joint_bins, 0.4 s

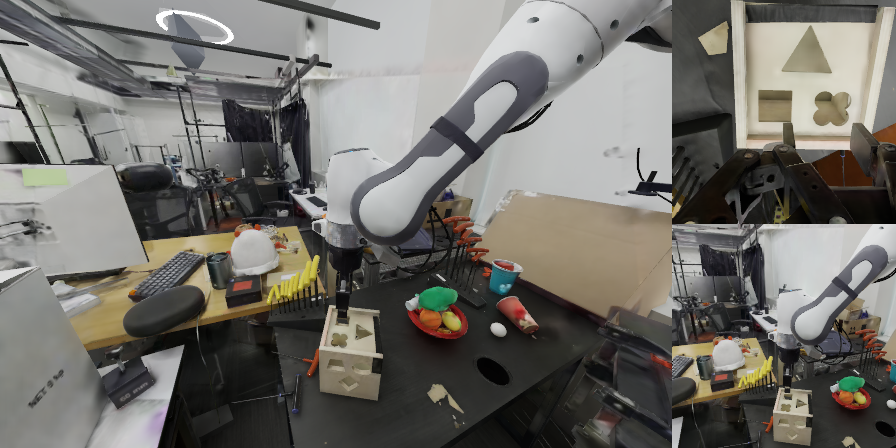R joints 15 43 8 -99 -8 143 -18, 614 257 210, 0 3 -100, -69 72 2, 43. Camera 325 529 564, 71 -61 -35, -65 -76 1

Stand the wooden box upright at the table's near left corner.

127 128 129 128 127 128 129 126
